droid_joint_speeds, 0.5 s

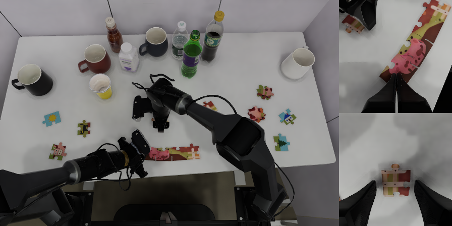R joints 46 123 -95 -2 67 -41, 289 7 17, -1 1 -100, 100 -3 -1, 61. L joints -56 81 -26 7 9 -7, 159 67 14, 27 -45 -85, -84 -55 2, 0. Camera -3 -2 848, 35 -3 -94, -2 -100 2

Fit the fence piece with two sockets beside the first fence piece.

[0.00, 0.00, 0.00, 0.00, 0.01, 0.00, 0.42, 0.00, 0.00, 0.00, 0.00, 0.00, 0.00, 1.00]
